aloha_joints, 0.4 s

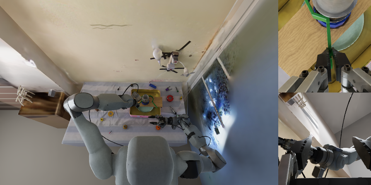R joints -61 43 2 91 -117 8 74, 313 -48 189, -1 98 20, -84 -12 53, 66. L joints -60 -67 116 -109 -128 20 -12, 468 52 133, 24 -24 -94, -70 -72 0, 5. Camera 36 25 1293, 43 1 -90, 0 -100 -1
[-1.040, -1.162, 2.020, -1.900, -2.239, 0.354, -0.212, 0.05, -1.072, 0.744, 0.029, 1.590, -2.051, 0.146, 1.286, 0.66]

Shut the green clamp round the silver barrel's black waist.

[-1.040, -1.152, 2.023, -1.928, -2.229, 0.317, -0.229, 0.00, -1.072, 0.744, 0.029, 1.590, -2.051, 0.146, 1.286, 0.67]
